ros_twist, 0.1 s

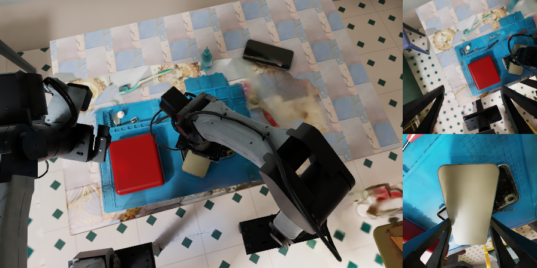R 244 -59 37, -3 -1 -100, -54 -84 3, 67. L 272 181 234, 35 -12 -93, -37 -93 -2, 98. Camera 48 -16 798, 30 -6 -95, -21 -98 0

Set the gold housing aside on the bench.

right_twist: {linear: {x: 0.009, y: -0.097, z: -0.002}, angular: {x: 0.00, y: 0.02, z: 0.10}}
right_gripper: {position: 0.060}
left_twist: {linear: {x: 0.003, y: -0.056, z: -0.042}, angular: {x: 0.03, y: 0.05, z: -0.28}}
left_gripper: {position: 0.098}
